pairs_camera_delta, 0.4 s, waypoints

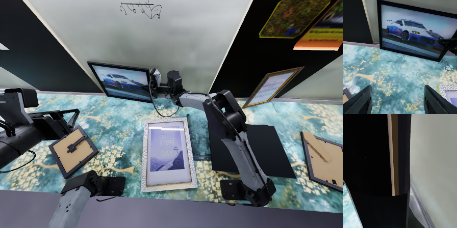R -153 -151 578, -98 -13 13, 18 -77 62, 12. L -335 -3 329, 0 -51 86, 100 -8 -5, 60. Camera 553, -1 -48 -88

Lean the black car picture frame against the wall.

R: position x=+0 y=+0 z=+0 rotation rx=+0.1 ry=-0.2 rz=+0.0 grip=+15
